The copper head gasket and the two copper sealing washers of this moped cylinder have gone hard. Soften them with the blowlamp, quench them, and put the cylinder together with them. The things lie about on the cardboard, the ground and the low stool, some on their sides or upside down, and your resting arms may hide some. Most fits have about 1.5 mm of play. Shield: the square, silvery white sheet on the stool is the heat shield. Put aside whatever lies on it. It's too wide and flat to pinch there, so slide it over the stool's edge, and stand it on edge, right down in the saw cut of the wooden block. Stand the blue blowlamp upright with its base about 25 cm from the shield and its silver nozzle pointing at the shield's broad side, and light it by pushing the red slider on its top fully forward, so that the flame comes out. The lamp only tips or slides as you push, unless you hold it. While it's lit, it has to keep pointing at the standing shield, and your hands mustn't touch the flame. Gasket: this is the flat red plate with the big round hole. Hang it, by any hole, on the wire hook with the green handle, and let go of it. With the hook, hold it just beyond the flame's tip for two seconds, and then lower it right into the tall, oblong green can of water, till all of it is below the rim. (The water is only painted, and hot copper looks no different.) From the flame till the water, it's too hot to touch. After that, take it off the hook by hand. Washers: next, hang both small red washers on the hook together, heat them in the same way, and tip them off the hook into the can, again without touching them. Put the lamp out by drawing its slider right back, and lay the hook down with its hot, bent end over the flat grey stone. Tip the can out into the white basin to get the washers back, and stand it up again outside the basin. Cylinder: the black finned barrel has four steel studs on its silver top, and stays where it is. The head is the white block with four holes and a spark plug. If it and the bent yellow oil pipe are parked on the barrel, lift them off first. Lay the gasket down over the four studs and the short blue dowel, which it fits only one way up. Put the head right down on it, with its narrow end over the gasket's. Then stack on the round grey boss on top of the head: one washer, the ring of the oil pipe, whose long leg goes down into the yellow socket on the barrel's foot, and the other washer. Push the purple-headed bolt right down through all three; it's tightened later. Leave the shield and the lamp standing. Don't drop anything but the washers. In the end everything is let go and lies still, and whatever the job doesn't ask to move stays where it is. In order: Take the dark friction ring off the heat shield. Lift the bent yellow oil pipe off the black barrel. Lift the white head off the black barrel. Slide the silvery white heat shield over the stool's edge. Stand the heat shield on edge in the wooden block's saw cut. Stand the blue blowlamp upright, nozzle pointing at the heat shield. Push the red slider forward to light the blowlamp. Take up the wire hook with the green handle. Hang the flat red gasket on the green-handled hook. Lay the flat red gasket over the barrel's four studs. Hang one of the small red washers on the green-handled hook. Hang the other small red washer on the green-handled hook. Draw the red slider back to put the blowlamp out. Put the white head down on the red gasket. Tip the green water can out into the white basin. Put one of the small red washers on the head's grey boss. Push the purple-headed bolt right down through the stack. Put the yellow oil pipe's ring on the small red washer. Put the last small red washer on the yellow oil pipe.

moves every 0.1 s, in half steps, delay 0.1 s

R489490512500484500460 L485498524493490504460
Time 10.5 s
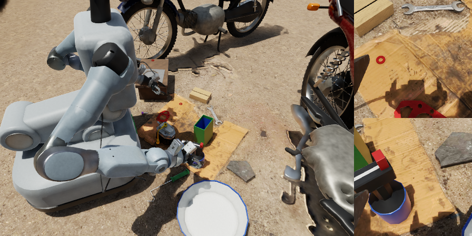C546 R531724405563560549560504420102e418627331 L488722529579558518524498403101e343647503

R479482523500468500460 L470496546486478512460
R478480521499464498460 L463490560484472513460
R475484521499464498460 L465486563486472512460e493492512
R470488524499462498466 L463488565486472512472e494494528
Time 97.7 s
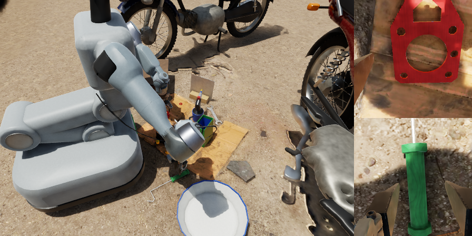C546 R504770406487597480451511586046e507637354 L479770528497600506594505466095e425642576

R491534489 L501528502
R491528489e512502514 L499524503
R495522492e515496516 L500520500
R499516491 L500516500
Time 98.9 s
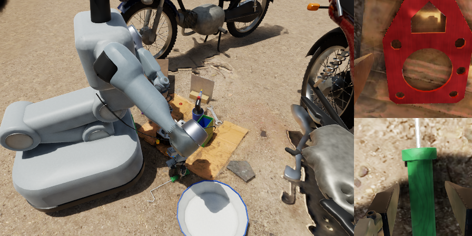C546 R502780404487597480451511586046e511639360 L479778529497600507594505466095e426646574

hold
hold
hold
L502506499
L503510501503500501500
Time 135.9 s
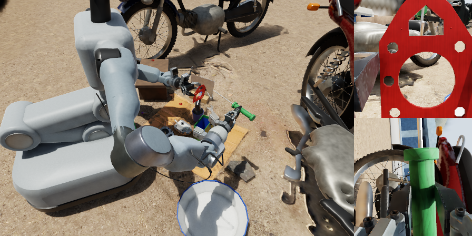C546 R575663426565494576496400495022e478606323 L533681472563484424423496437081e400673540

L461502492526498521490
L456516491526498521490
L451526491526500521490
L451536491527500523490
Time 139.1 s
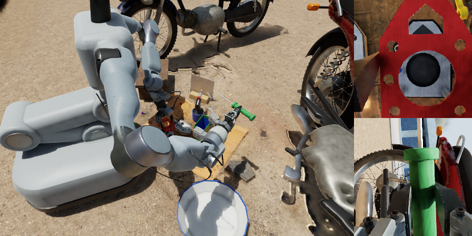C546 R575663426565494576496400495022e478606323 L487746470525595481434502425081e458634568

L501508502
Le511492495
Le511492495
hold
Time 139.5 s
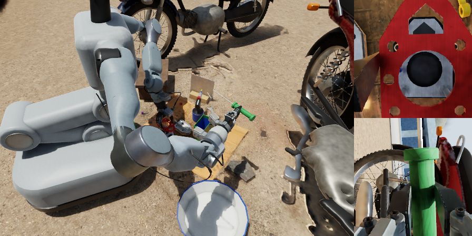C546 R575663426565494576496400495022e478606323 L487747471525595482434503425081e462633566

hold
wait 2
L497504499501500502490
L494506499502502503490
L494510499e529482486
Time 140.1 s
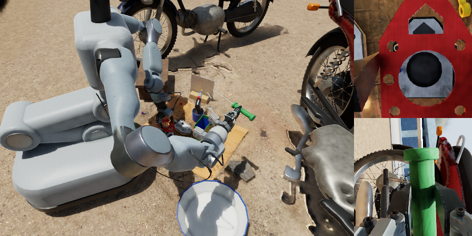C546 R575663426565494576496400495022e478606323 L487748470524596483433503425081e463632565

L497514499e533480485
L501514504
L499516506
L498514501
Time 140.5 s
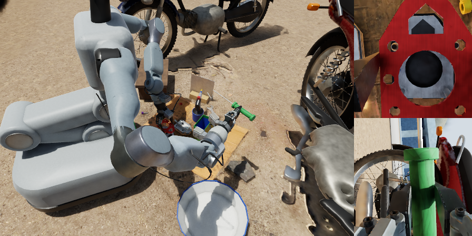C546 R575663426565494576496400495022e478606323 L487750471523596483433503426081e467630563

L496512498e520490487
L496512498e523488485
L499510503
L497512502
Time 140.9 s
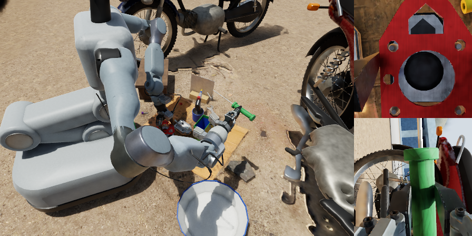C546 R575663426565494576496400495022e478606323 L487753471523596483433503426081e470630561

L499510498
L496512498
L496514498
L497512499e511498491
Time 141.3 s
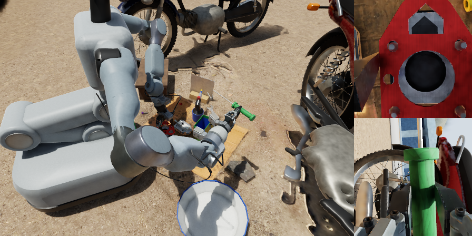C546 R575663426565494576496400495022e478606323 L486755471523596483433503426081e470630560

L497514499e511498491
L498514501
L497512499
L496512498
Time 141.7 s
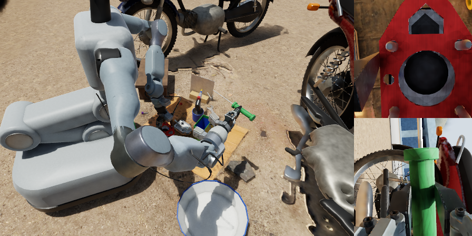C546 R575663426565494576496400495022e478606323 L486757471523596483433503426081e471631559

L496514498
L497514499
L497514499
L497516499
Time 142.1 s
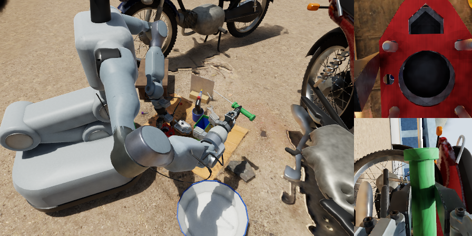C546 R575663426565494576496400495022e478606323 L486760471523596483433503426081e471632559

L497514499
L497512499
L496510498
L497510499
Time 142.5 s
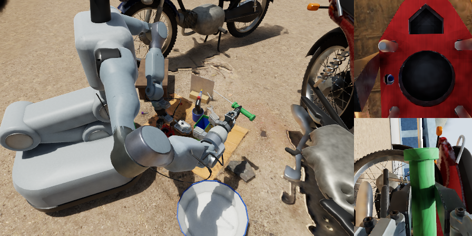C546 R575663426565494576496400495022e478606323 L486762471523596483433503426081e471633558

L497510499
L497510499
L497510499
L497510499
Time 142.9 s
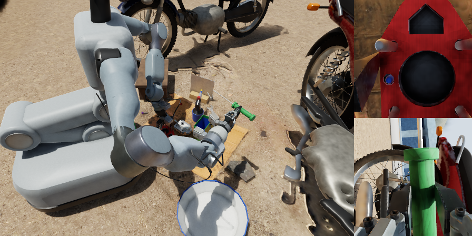C546 R575663426565494576496400495022e478606323 L486764471523596483433503426081e471634557

L497510499
L500500500
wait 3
L500500500500500500516
L500500500500500500516
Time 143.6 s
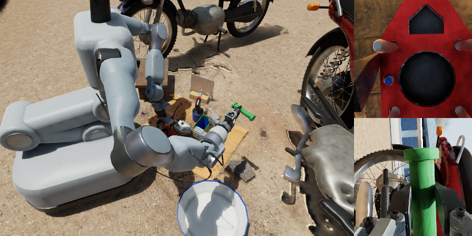C546 R575663426565494576496400495022e478606323 L486764471523596483433503426082e471634557

L500500500500500500513
hold
hold
hold
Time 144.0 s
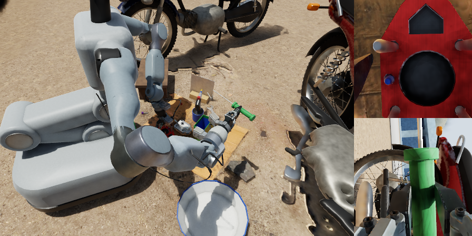C546 R575663426565494576496400495022e478606323 L486764471523596483433503426096e471633558

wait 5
L502468499
L502434496
L506406498497500499500
L505398504494502499500
L507424529488504500460
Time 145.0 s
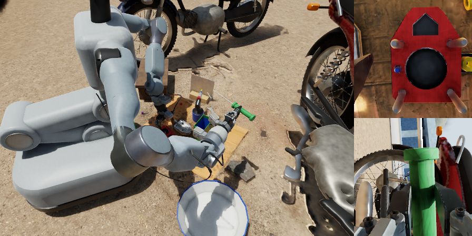C546 R575663426565494576496400495022e478606323 L487748472523596482433502426096e469625564

L505454547485506503460
L504476569487504502460
L503478567487504502470
L505486570489502502482
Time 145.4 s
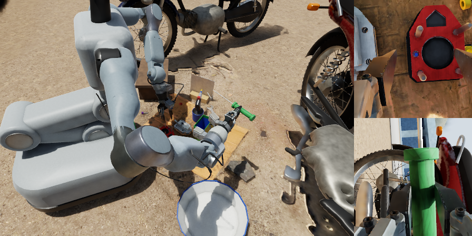C546 R575663426565494576496400495022e478606323 L487741483520593470430493429045e461612575

L510490570491502501492
L512498573494504502500
L515502574497504502500
L518504574498502501500e458484523
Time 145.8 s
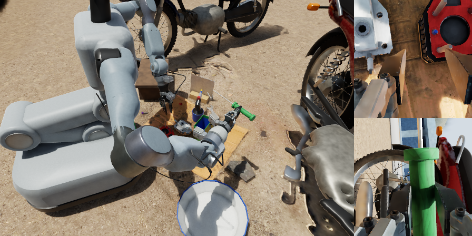C546 R575663426565494576496400495022e478606323 L489740496518592464427487432037e452605582

L517504573498502501500e457490521
L515508571498502501500
L520508571498502501500
L518508574501502502500
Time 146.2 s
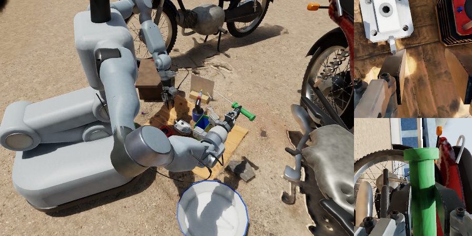C546 R575663426565494576496400495022e478606323 L492741512515591462425485435037e446601585

L520510575504504502500
L520510571504504502500
L521512572506502501500e492500503
L520512571508504502500e496502501
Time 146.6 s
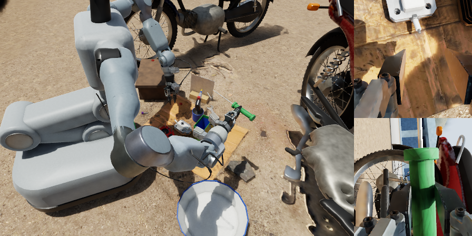C546 R575663426565494576496400495022e478606323 L495743524513592463424485437037e446600585

L522514570508502502500
L524514566509502503500
L523516564509504503500
L521514558511504502500
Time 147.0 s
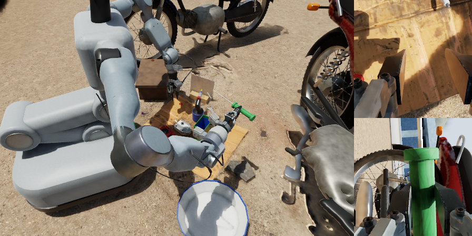C546 R575663426565494576496400495022e478606323 L499746537509594469423487438037e447600585

L519514555511504502500
L521520553515504505500
L525526560518504505500
L513518535512502504500e514514493
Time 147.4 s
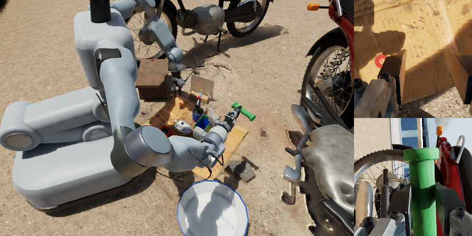C546 R575663426565494576496400495022e478606323 L503749548506597478421492439037e452601582

L508520531512502504500e513516491
L511524528513502506500
L517524530515504505500
L507516517508502502500
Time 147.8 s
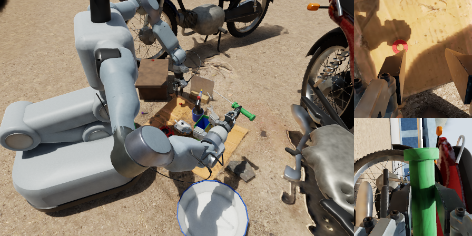C546 R575663426565494576496400495022e478606323 L506754555503599488420495440037e457603579

L503514515508502502500
L504516517509502503500
L508516512508502502500
L505514511508500502500
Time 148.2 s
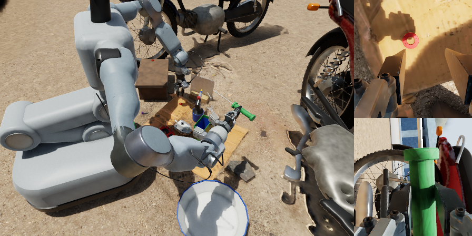C546 R575663426565494576496400495022e478606323 L507756557502600493420498441037e460605577

L502512511507500503500
L504510509507502503500
L502512511507502503500
L503512508
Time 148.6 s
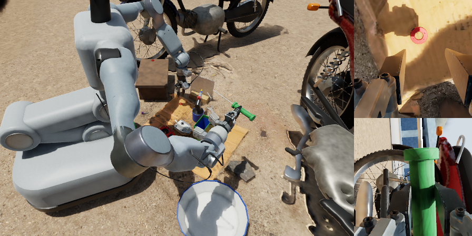C546 R575663426565494576496400495022e478606323 L508758560500600499419499441037e463606576

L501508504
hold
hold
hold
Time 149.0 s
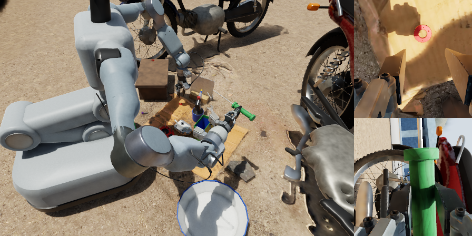C546 R575663426565494576496400495022e478606323 L508759560500600499419499441037e464608574

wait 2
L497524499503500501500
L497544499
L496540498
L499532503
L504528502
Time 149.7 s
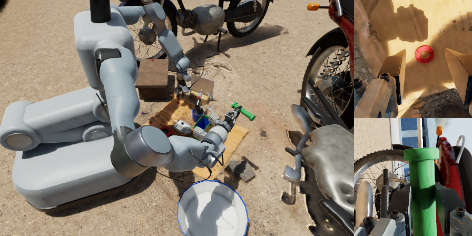C546 R575663426565494576496400495022e478606323 L508767560499600500419500442037e465613572

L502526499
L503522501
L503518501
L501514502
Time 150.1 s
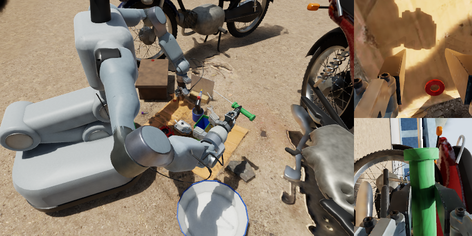C546 R575663426565494576496400495022e478606323 L508771560499600500419500442037e466617570

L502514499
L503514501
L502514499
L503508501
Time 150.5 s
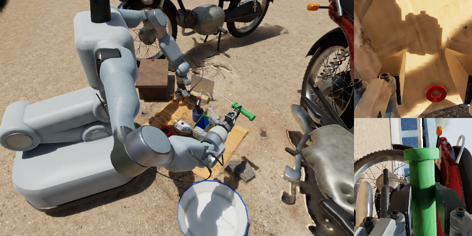C546 R575663426565494576496400495022e478606323 L507774560499600501419500442037e467619569

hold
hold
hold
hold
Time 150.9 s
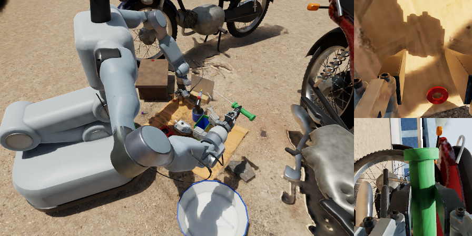C546 R575663426565494576496400495022e478606323 L508775560500600500419500441037e466618570

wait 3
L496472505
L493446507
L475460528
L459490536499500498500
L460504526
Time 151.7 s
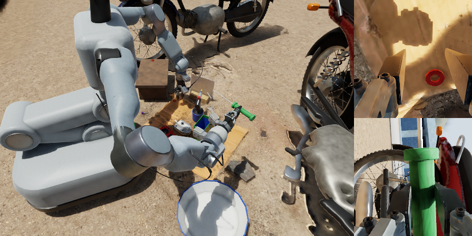C546 R575663426565494576496400495022e478606323 L504768564500600500419500441037e463613574

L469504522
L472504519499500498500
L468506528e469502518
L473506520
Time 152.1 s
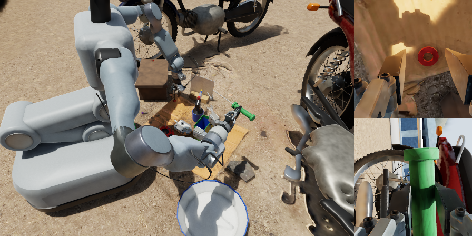C546 R575663426565494576496400495022e478606323 L498769569501600500419501441037e459613576

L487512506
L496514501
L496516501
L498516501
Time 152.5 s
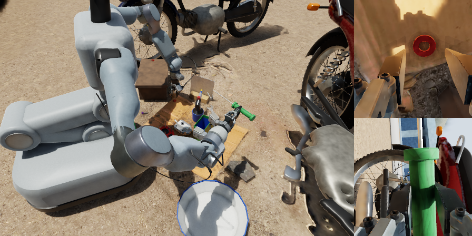C546 R575663426565494576496400495022e478606323 L496772570501600499419500441037e457615577

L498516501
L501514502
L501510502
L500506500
